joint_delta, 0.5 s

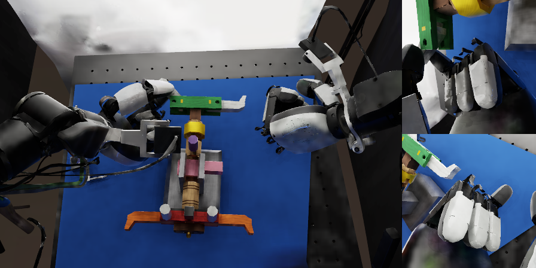R joints -23 -71 93 58 -55 123, 564 -148 68, 59 -18 -79, 34 -83 45, 23, tips 46 99 66, 49 48 71, 27 75 4, 40 74 -11, 54 71 -26. L joints 20 -73 81 -5 42 -97, 556 67 98, 95 -32 -1, 0 3 -100, 11, tips 31 -93 68, 27 -57 71, 13 -73 13, 26 -76 -3, 41 -77 -15. Camera 174 17 684, 46 -1 -89, -2 -100 0

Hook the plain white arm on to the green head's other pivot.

R500500500500500500506t500500500i500501500 L501508490507502495492t500500500i500500500m500500500
